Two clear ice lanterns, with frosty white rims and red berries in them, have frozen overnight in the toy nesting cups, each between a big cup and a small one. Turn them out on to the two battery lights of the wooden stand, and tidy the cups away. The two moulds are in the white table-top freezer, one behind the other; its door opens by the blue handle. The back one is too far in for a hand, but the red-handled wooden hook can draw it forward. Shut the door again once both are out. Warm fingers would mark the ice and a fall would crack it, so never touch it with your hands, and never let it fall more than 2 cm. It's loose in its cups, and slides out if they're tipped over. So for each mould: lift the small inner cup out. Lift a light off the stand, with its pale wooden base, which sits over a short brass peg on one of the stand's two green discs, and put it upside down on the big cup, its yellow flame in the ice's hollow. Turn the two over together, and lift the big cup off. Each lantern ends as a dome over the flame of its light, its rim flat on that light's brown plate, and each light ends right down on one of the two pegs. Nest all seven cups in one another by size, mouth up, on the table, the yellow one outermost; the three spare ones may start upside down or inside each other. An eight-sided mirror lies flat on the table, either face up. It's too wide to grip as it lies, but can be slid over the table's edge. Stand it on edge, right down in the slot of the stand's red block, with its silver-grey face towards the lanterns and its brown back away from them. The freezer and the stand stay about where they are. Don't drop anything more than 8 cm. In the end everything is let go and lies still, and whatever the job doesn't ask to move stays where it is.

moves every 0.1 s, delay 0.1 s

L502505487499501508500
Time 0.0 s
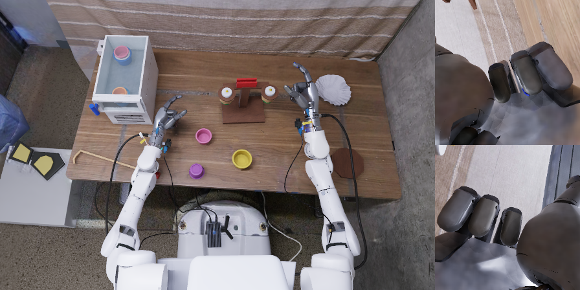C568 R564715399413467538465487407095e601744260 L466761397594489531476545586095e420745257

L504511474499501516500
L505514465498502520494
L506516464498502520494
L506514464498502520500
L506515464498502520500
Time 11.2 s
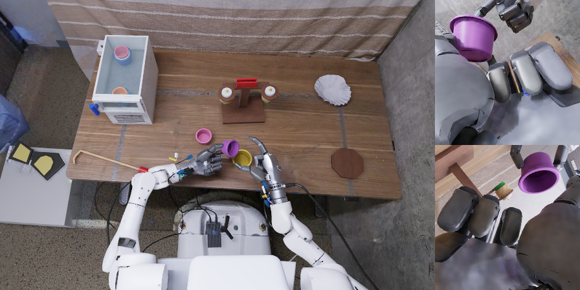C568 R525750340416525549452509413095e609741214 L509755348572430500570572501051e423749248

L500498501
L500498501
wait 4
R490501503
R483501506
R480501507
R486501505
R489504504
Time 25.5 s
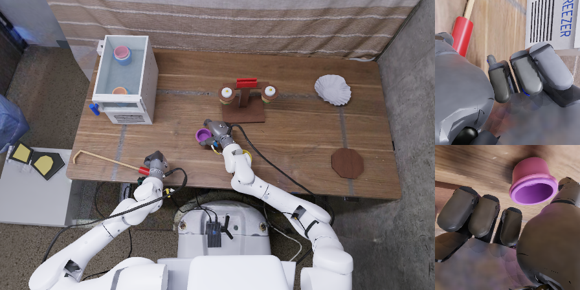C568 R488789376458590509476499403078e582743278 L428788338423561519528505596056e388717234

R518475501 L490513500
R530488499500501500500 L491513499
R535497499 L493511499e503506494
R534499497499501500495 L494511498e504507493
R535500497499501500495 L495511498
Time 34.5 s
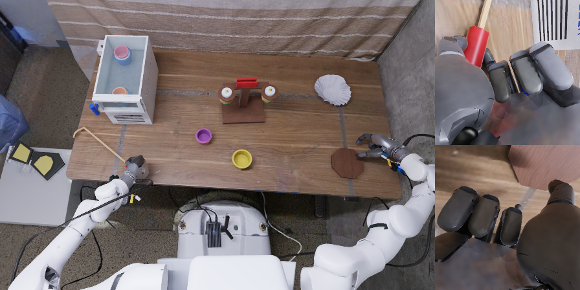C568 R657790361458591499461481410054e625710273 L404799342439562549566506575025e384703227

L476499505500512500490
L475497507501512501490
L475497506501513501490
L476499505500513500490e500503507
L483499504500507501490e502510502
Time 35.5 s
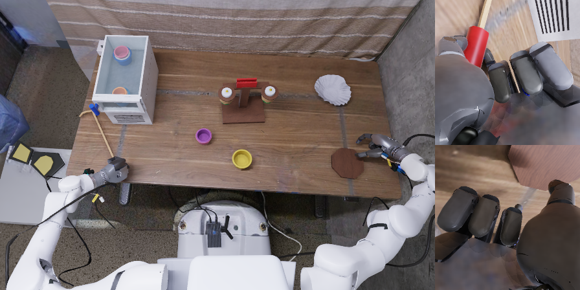C568 R657790361458591499461481410054e625710273 L388799344457562566587507550025e384704232

L495498505501503499490
L493499505501503499490
L493500505501503500490
L492501504501503500490
L495500503e502506503
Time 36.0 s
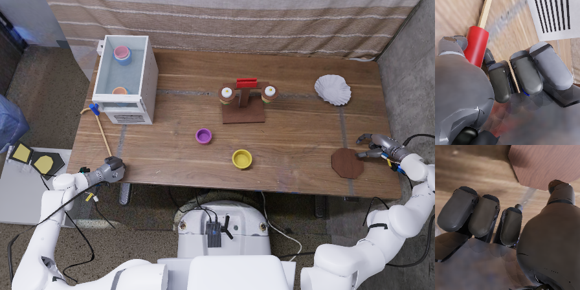C568 R657790361458591499461481410054e625710273 L386799346462561569589505545025e385707233

L497500501e502505500
hold
hold
hold
L500500500500500500526
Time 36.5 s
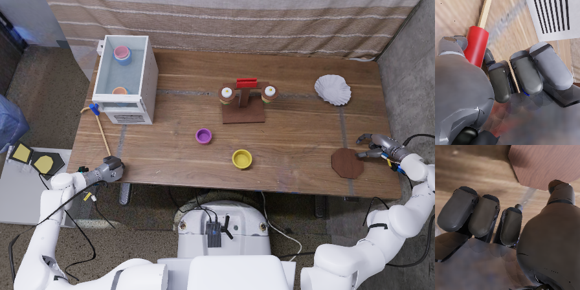C568 R657790361458591499461481410054e625710273 L385799346462561569589505545028e385708234

L500500500500500500526
L500500500500500500516
hold
hold
hold
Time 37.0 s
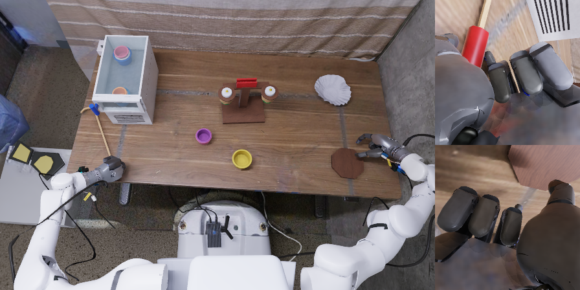C568 R657790361458591499461481410054e625711273 L385799346462561569589505545045e385708234

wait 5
R492506505
R485513510500499500500
R480516511
R482517508500499501500
R490515503
R495515499
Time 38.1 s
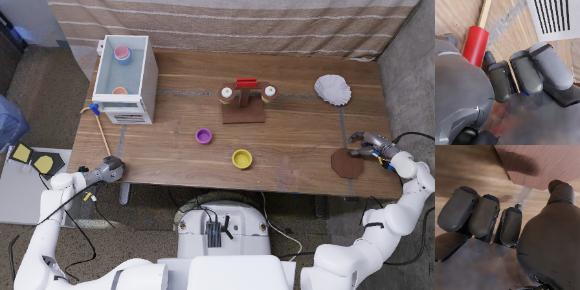C568 R650796365458591500461482409054e623713274 L385799346462561569589505545045e385708234

R499513496
R499511497
R500508497
R501505497
R500503492
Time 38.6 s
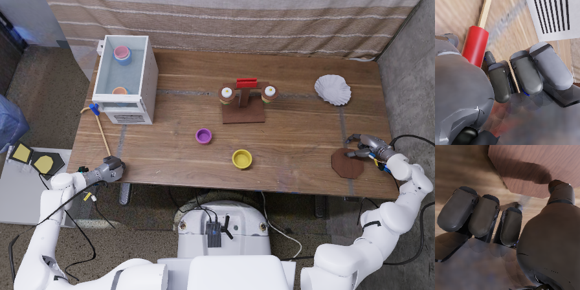C568 R650800364458591500461482410054e623714275 L385799346462561569589505545045e385708234

R499502488
R499503481
R500503480499498502500
R499501487499501500500
R498502483e472484549
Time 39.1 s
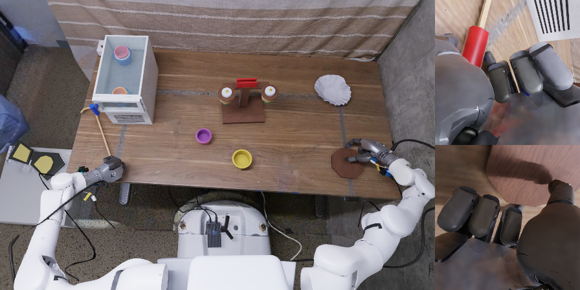C568 R649799358457590498464481408054e622714276 L385799346462561569589505545046e385708234

R497501476500503499500e473483547
R498500467e480488531
R501501466
R501503469498499501500
R499504479
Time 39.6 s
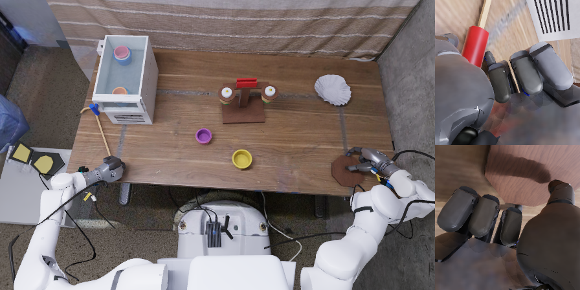C568 R647799346456590499464482409054e616710287 L385799346462561569589505545046e385708234

R501505489
R499502497
R499502497
R499502497
R499502497
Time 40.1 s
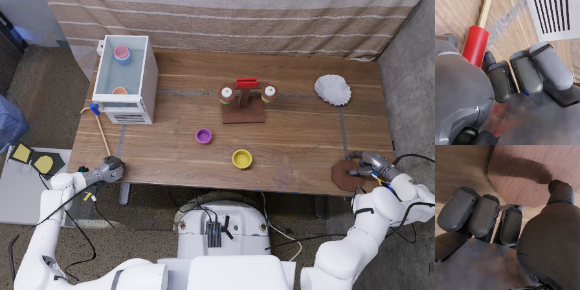C568 R648799344456590499464481409054e616710286 L385799346462561569589505545046e385708234

R499502498
R500502498
R500502498
R500502498
R500502498
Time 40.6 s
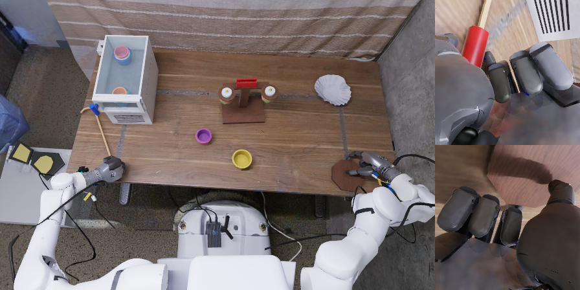C568 R648799344456590499464481409054e616710286 L385799346462561569589505545046e385708234

R500502498
R500502498
R500502498
R500501498
R500501498
R500502498
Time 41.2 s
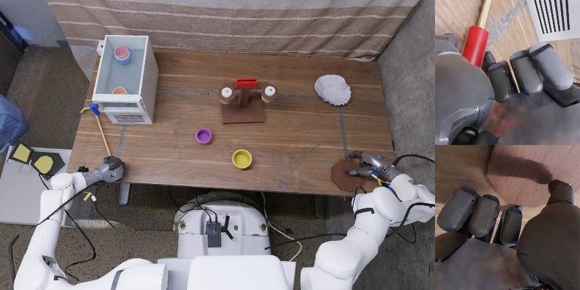C568 R648800344456590499464481409054e617710286 L385799346462561569589505545046e385708234

R499502492
R498501487
R498501482
R500501483500499501500
R500501490
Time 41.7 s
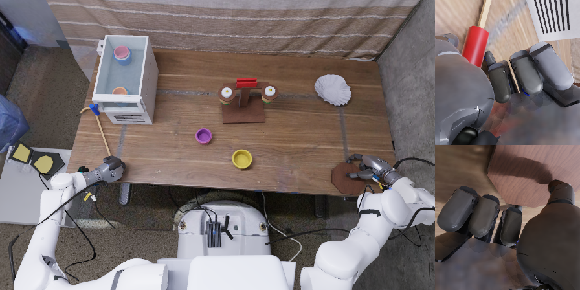C568 R647800339455589498466482408054e619707284 L385799346462561569589505545046e385708234

R501501496
R501502497
R501502497
R501502498
R501502498
R501502498
R501502498
R501502498
R501502498
R501502498
R501502498
R501502498
R501502498
R503497501
R506493504
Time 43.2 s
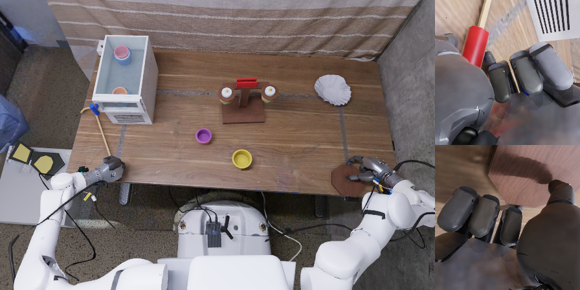C568 R647799338455589497467480408054e622704283 L385799346462561569589505545046e385708234

R509486509
R512479514
R512472520503501501500
R512468524504501501500
R508477518505501500500
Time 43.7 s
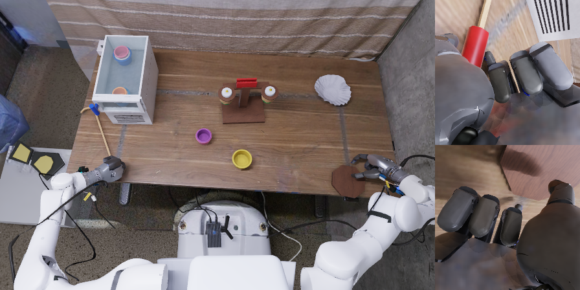C568 R652792341455589494466477409054e624701281 L385799346462561569589505545046e385708234

R503487512504501500500
R500492508
R500492508
R500492509504500500500
R500493509503500500500
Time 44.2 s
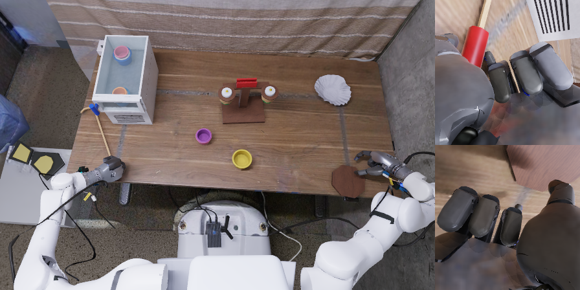C568 R653791343455589496466479408054e625700280 L385799346462561569589505545046e385708234

R500495505
R501497504
R500497504
hold
hold
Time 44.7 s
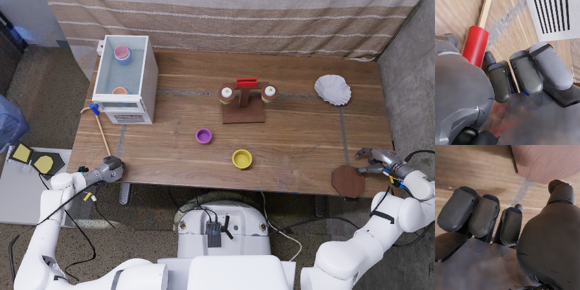C568 R653790344455589497466480408054e625700280 L385799346462561569589505545046e385708234

hold
R502501500e501503497
R507503502501501499500e501507494
R516507505501503496500e502510491
R523510507501504495500e502514488
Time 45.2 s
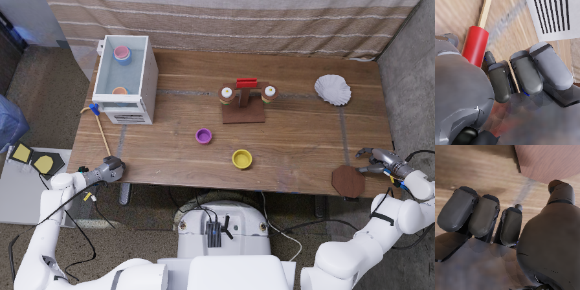C568 R656791345457590499464482409054e625703277 L385799346462561569589505545046e385708234

R527511509502505494500e504519481
R528514505501505493500e504519478
R529509508503506493500e505519475
R528501512505507494500e505521470
R526492515507509496500e505522466
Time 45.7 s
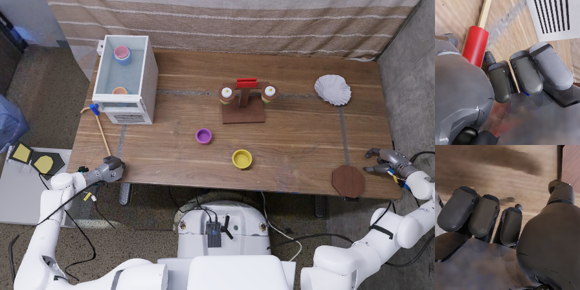C568 R669797348468595504454488412054e627711266 L385799346462561569589505545046e385708234

R523490511506508497500e507519462
R510501499501505497500e508513460
R498514489496503497500e507511457
R488508490497503500500e506508458
R486493494499503502500e506500461
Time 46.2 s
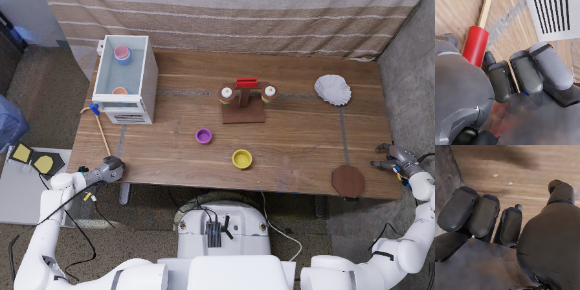C568 R674791352470594515442495419054e630717246 L385799346462561569589505545046e385708234

R479493492499502503500e506497464
R474496490498502504500e505495466
R469498488497501505500e505493469
R467499487496500505500e504491474
R469500487495500504500e504491478
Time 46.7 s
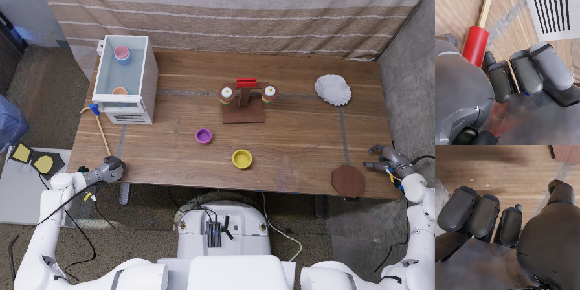C568 R662790348463592514440487421054e632716232 L385799346462561569589505545046e385708234

R473501488496500504500e503491483
R479500491497500503500e502493488
R488501493e501496493
R495500497e501498497
hold
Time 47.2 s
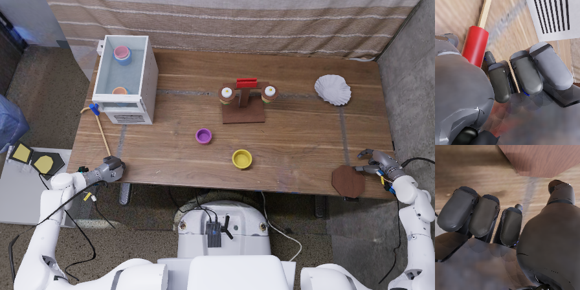C568 R652790344459591509440481422054e632713226 L385799346462561569589505545046e385708234

hold
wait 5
R492507501500501501500
R484514501500502501500
R481520498
R483519497499501501500
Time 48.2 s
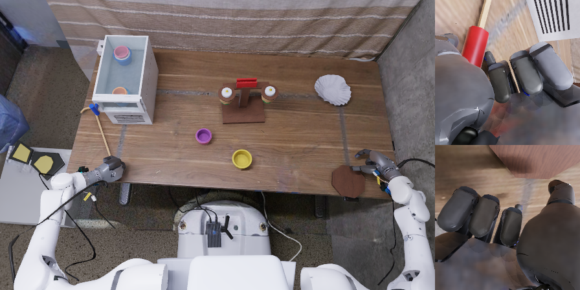C568 R649793345459591511439481423054e632714225 L385799346462561569589505545046e385708234

R490517497
R494513498
R498510498
R499510498
R499507498
